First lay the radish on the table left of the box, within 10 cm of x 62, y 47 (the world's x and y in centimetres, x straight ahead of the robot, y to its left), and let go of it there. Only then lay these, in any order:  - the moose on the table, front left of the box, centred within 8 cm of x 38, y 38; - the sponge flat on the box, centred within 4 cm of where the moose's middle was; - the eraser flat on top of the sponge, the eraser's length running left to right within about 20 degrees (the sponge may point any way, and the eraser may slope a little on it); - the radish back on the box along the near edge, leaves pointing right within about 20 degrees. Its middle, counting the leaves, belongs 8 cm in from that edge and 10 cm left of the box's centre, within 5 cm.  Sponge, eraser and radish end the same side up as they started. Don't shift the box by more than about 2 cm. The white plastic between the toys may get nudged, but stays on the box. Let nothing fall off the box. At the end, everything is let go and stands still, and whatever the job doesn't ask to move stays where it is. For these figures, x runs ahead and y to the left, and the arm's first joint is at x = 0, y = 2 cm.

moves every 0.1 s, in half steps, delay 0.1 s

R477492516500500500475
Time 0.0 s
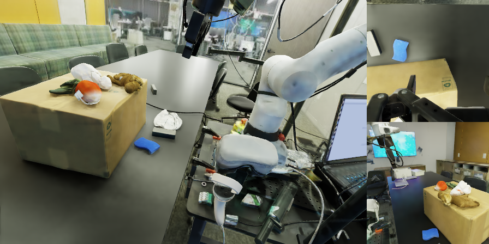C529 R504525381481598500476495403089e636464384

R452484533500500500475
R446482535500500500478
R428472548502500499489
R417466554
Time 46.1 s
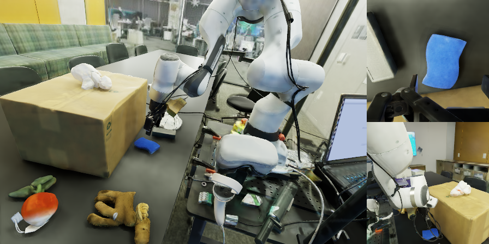C529 R479619425487599505467501406084e560473451

R490500503
R493500498
R496498495
R499498496
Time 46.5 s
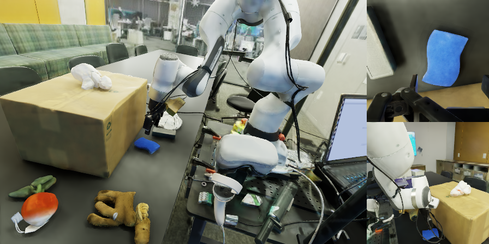C529 R478620426486599503468499405084e561474453

hold
hold
R503498503
R504500505
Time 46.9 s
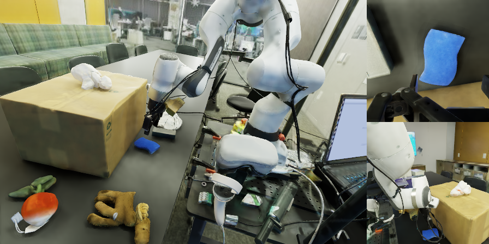C529 R477619425486599503469498405084e561475453

R504500505
R504500505
R504500505
R504500505
R504500505
R503498503
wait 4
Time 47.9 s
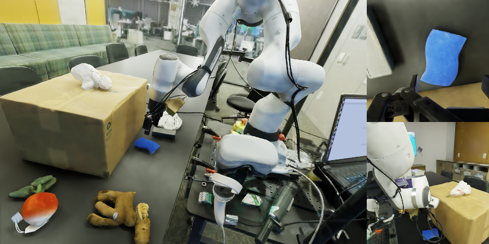C529 R477619425486599503469499405084e561475453

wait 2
R502500496
R502500496
R500530497
R497560500
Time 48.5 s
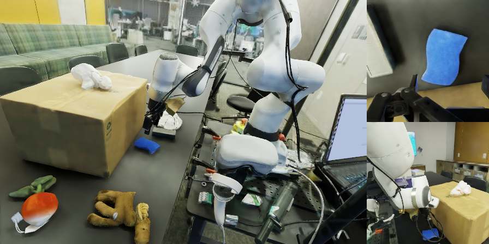C529 R477619426486599504469499405084e560475453

R494562499
R485582497
R476596496
R475590497
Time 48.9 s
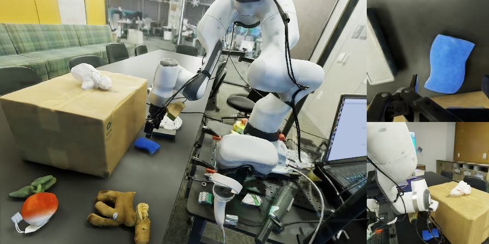C529 R479625427487599506469502405084e557478454

R477590493
R478584492
R479574493
R482566494
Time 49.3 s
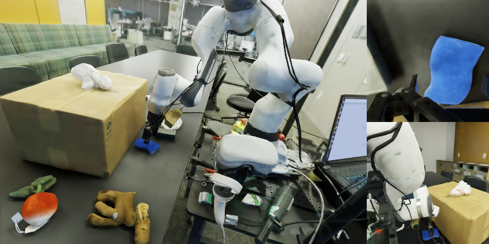C529 R477635427487599505469501405084e553486458

R485556494
R488548494
R489540493
R492534493
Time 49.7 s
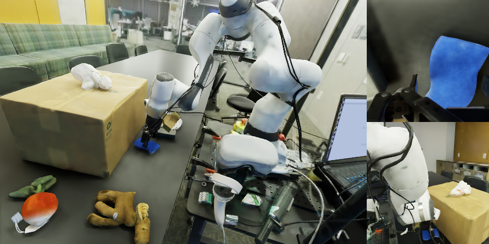C529 R476639427486599505469500405084e551490460

R494528492
R497526493
R498526494499502498460
R498526494499502498460
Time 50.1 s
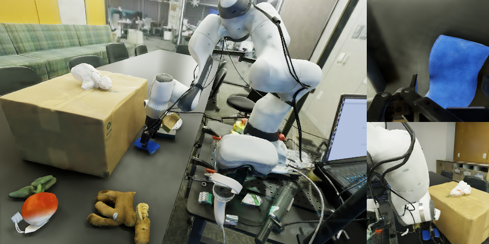C529 R475640427486599505469500405083e550492461

R498524494499500498460
R496518495499500498460
R497510497499500498460
R497508497499500498460
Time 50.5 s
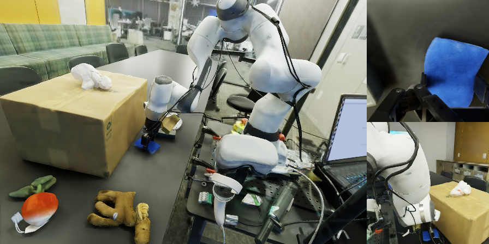C529 R475642427487599505468500405062e549493461

R497508497499500498460
R497508497
R497508497
R497508497
R497508497
R502488496
R506468495
R512440493
R519410492
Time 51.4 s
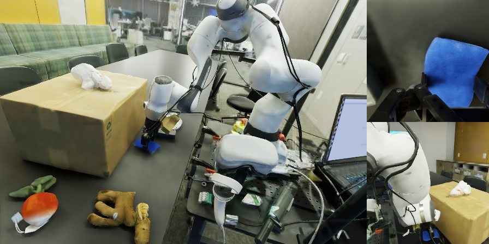C529 R475641426487599504468500405062e550492460

R523416497
R529434505
R533456509
R531472506
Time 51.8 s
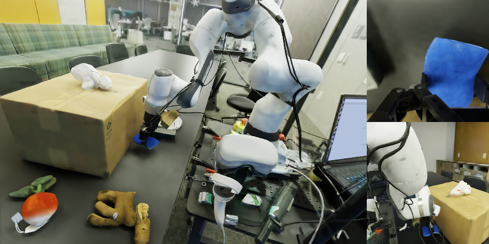C529 R474634425486599504467499406062e552487459

R527478502
R524480501
R520480502
R513482503
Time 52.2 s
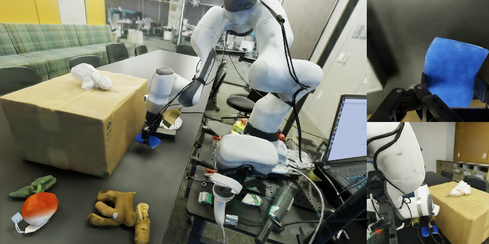C529 R476632425488599504467500405062e553485458

R504488502
R499494498
R495498497
R493502495
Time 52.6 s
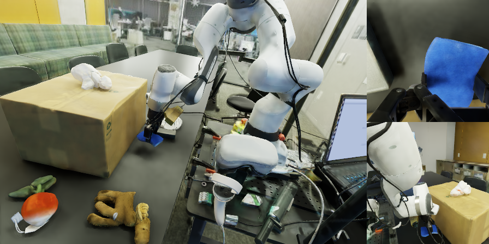C529 R478630426488599505468501405062e555482457

R495504497
R496504498
R496504498
R496504498
R496504498
R496504498
R496504498
R496504498
R496504498
R496504498
R497504500
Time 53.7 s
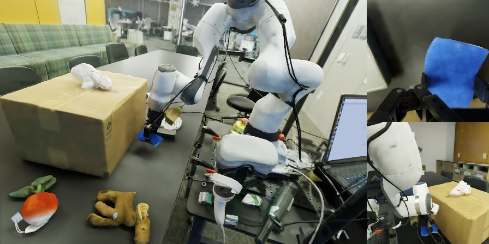C529 R478630425488599504469500405062e555482457

R497504500
R498504501
R500504503
hold
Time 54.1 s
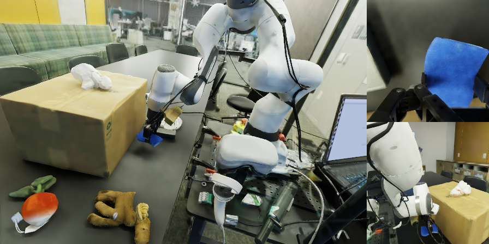C529 R477630425487599504469500405062e555483457

hold
hold
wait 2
R504466502501510502490
R508434507501520502490
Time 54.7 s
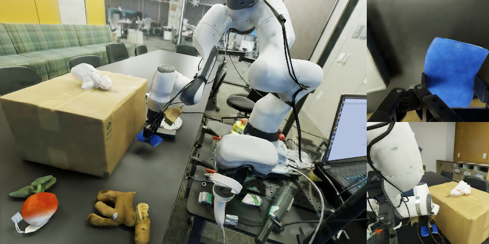C529 R477631425488599504468500405062e555482457

R514390517501534502490
R525354531503544500490
R539340546507552499490
R552342555510552497490
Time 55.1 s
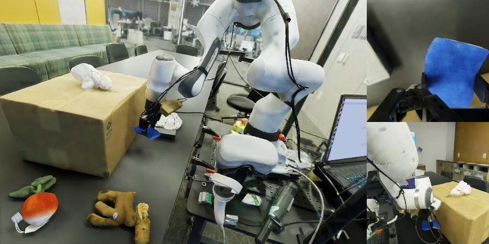C529 R474618426486599501452495412062e561475453

R559356558512552493490
R560370559512552490490
R553382560511552488490
R544390557510552487490
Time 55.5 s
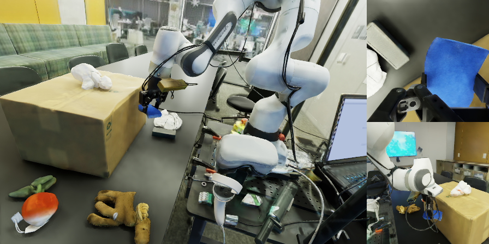C529 R475594433485599505430493429062e575460441

R523396554508554488490
R503396552507556489490
R476398550505558491490e513486472
R458396549504558492490e486486470
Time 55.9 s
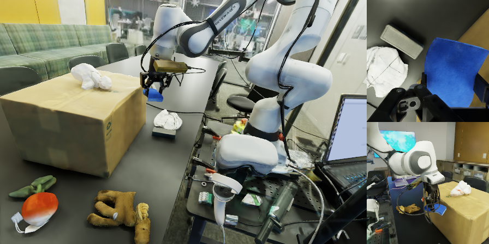C529 R475578440490599509414496450062e583455433

R436404551504558492490
R420410551504560492490
R415442550507554489490
R413468552510546490490
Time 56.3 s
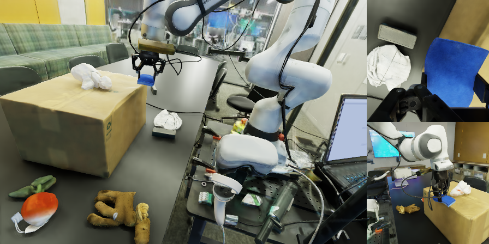C529 R464565446492599509403495475062e579454432

R416484549510542490490
R446490535508530491490
R458510534505524491490
R467528532501518492490
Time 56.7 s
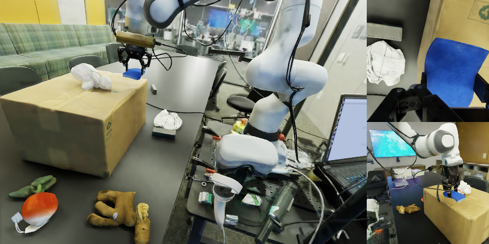C529 R450562452495599513400496493062e565456430

R468542531501514492490
R475540523498510491490
R486542514497508493490
R496538511497506493490
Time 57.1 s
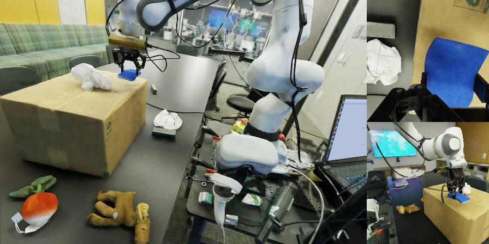C529 R445567455497599514400497498062e559460434

R502536509499506493490
R505530509502504493490
R505526506502504493490
R507522505502504493490
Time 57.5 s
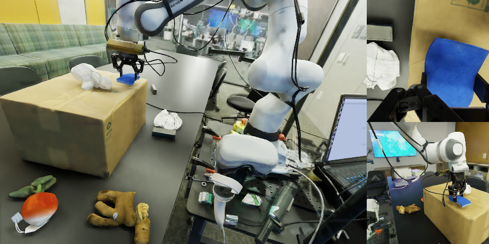C529 R443572456498599513400498499062e557463438

R508522507502504496490
R508516507
R508516507
R508516507
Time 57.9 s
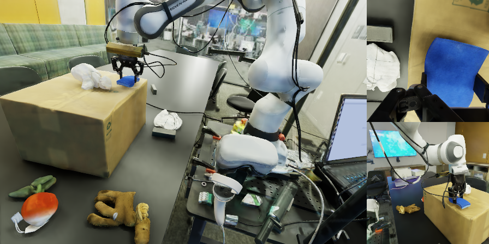C529 R443574456498599513400498500062e556465439

R507514505
R507510505
R505508503
R505506503
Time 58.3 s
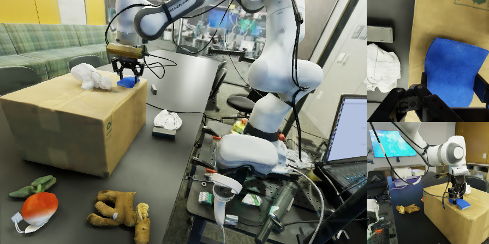C529 R444575456499599513400499500062e556465439

R505506503503502497516
R504506505503502497516
R505506503500502497516
R505504503500500497510
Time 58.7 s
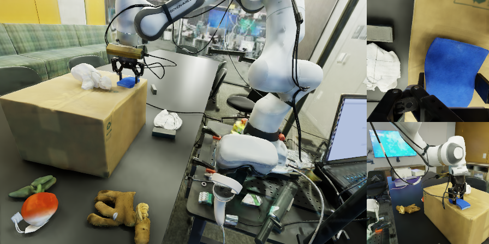C529 R444575456499599514400499500072e556465439

R505502503
R504500502
R504498502
R504498502
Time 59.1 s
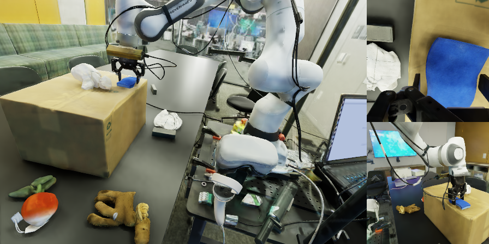C529 R444576456499599514400499500078e555466440

R503496500
hold
hold
hold
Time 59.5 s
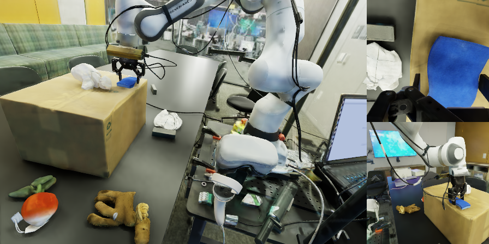C529 R444576457500599514400500500078e555466440

hold
hold
hold
hold
hold
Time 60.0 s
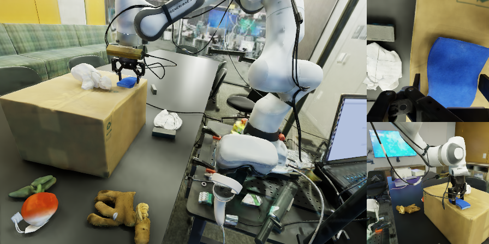C529 R444576456500599514400500500078e556465440

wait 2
R502468496500498500500
R504438492500494500500
R528418487500478500500
R556412486500464500500
R588438488502452499500
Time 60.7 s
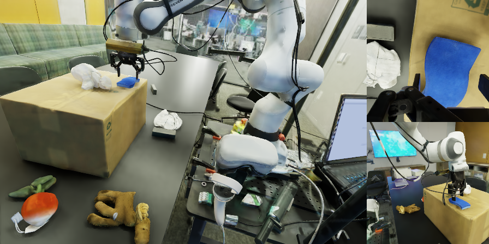C529 R444568455498599513400499495078e559464439

R612470492505448496500
R619512494505444496500
R611542495504444499500
R599560495503444500488
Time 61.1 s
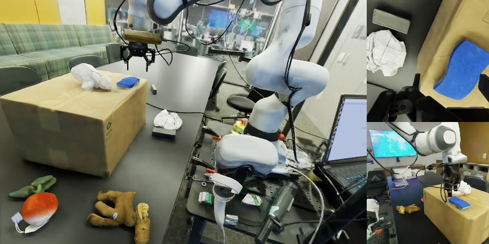C529 R456561453496599512405500470078e571457434

R587568497503442503488
R573572498503442503491
R562576497501440504500
R549578494499440506500
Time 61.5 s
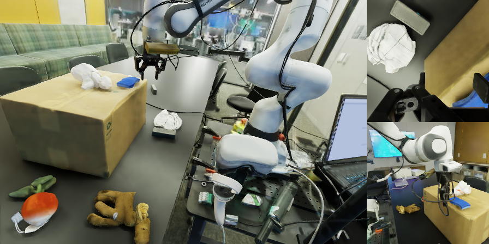C529 R469569454495599512416503446066e580455434

R541580493495440507500
R535584492495440507500
R532586495495440507500
R528590493495440507500
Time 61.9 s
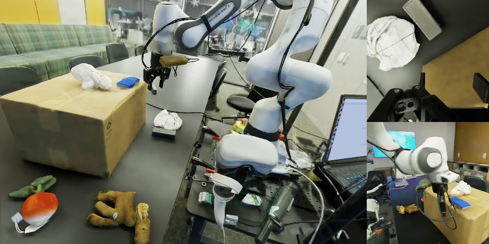C529 R476579455492599511435504424066e584458439

R524592491494440505500
R521594488494440505500e503550567
R518596488492440506500
R517600486492440506500
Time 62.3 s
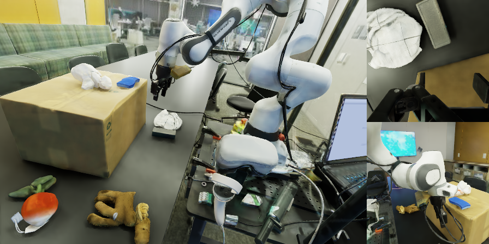C529 R481592457491599509458504409066e585463446

R514598486492444506500
R509582485492456506500
R503570485492468506500
R498558488495478507500
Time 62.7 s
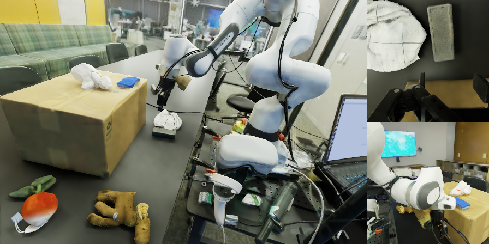C529 R486605457490599504481502402066e585470455

R495550494496482508500
R495542494496486508500
R495536494498488507500
R495530494497490505500
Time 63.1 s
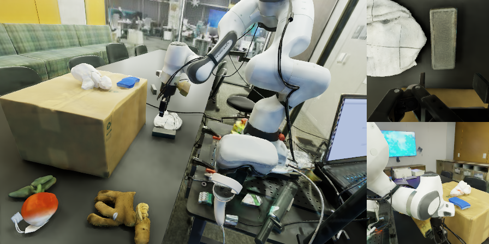C529 R487612457489599503488501401066e584475459

R492526493497490505500
R492524493497492505500
R492524493498492507500
R494524492496492508500
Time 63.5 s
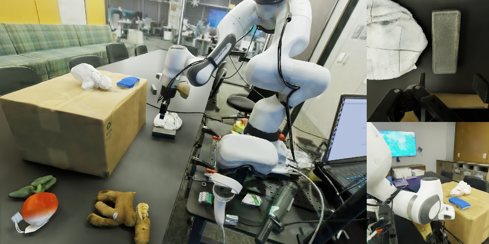C529 R488615457489599502490501400066e583477461

R492520491496492508500
R491514489495494507500
R491508489497496505500
R490506490497496505500
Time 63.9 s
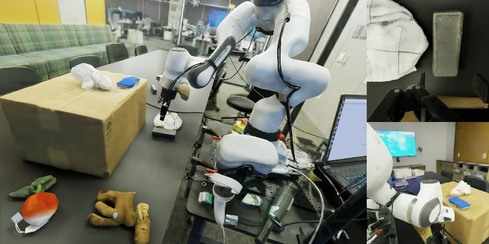C529 R488617457489599502492501400066e583478462

R490506490497496505500
R492506491497496505500
R494504492498496504500
R496502495
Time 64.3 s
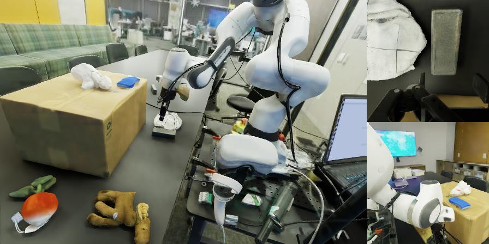C529 R487617457487599501492500400066e582478462

hold
hold
hold
hold
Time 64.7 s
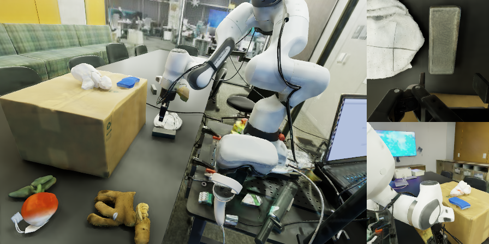C529 R487618456486599500493499400066e582479462

hold
hold
hold
hold
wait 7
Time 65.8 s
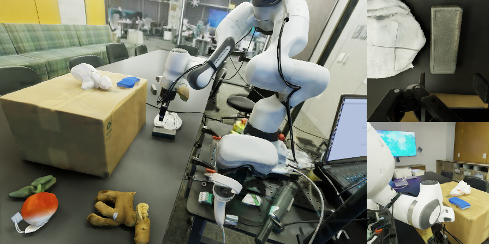C529 R487618457486599501494500400066e581478462

R502500496
R502502496
R499530496
R495560497
R493560495
R482576494
R472588494495504504500
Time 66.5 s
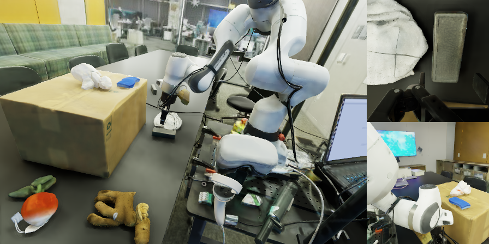C529 R488623457488599503495502400066e578480463

R472580494495506504500
R471578493493506503500
R472572491493506503500
R474562493493506503500
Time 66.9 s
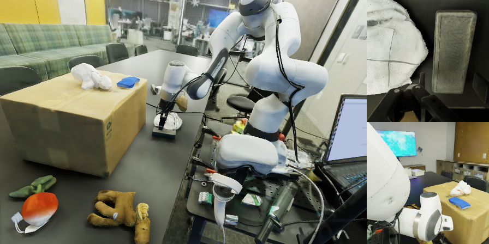C529 R487632457488599503496503400066e574487467

R477556493495506504500
R479546493495506504500
R481538492495506504500
R484530493494504502500
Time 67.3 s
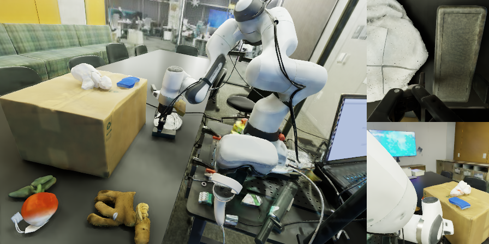C529 R486638457487599503495502400066e572492469

R485524491494504502500
R487520493494504502500
R488518492496504501500
R490516490496504501460
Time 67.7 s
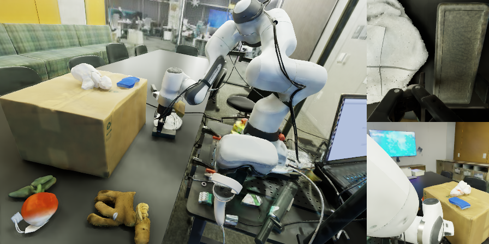C529 R485639457487599502495502400066e571494470

R490516490496504501460
R491516492496504501460
R493512495496504501460
R495512494496502501460
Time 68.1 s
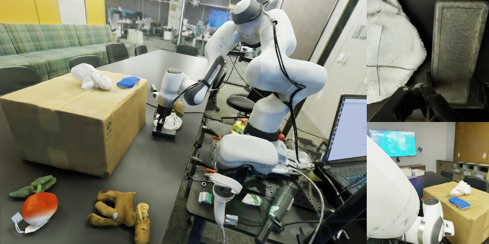C529 R484640457487599502494501400051e571494470

R495512494496502501460
R495512494496502501460
R495512494
R495512494
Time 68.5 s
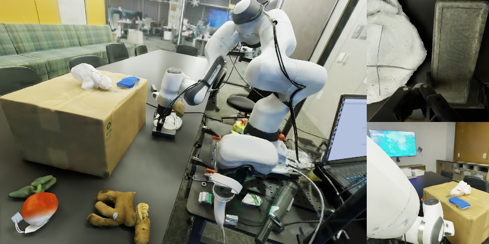C529 R484640457486599502494501400051e571494470

R496512495
R496512495
R498492494
R501474494
R505444493
R512414496
R519422498
R528440500
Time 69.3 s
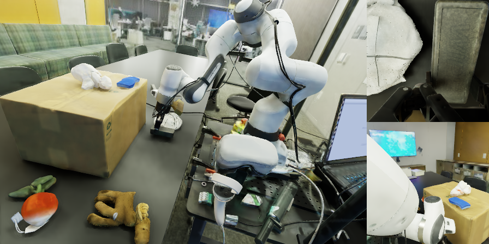C529 R482635456484599500492498400051e572493470

R536464500503498495490
R532478495503496495490
R525482493
R522482495
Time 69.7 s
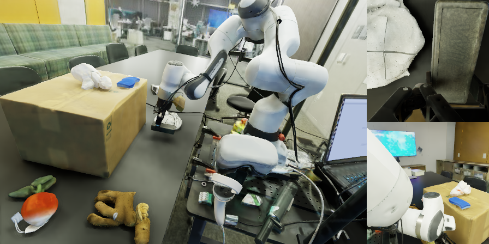C529 R483631456484599500492499400051e575489468

R520484499
R515486503
R511492504
R504496502
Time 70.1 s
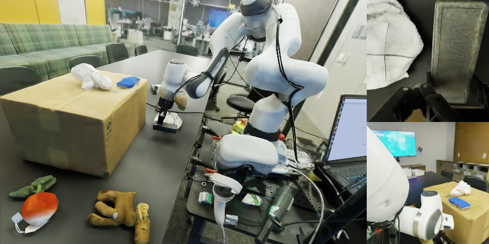C529 R485629456485599501493500400051e576487467

hold
R497504500
R497504500
R497506500
R496504501
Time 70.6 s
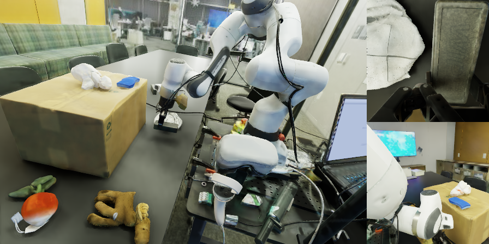C529 R486628456486599501494500400051e576485466

R496504501
R494504499
R494504499
R494504499
R494504499
R494504499
R494504499
R496502501
